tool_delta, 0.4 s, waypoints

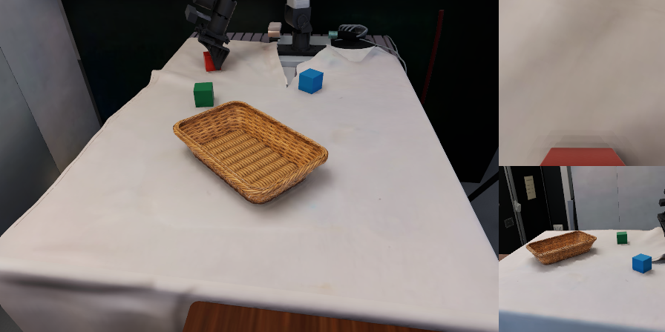R -118 432 1108, -45 89 -9, -21 0 98, 74. Camera 453, -2 62 79, 100 3 0

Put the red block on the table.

R508501501501503499456
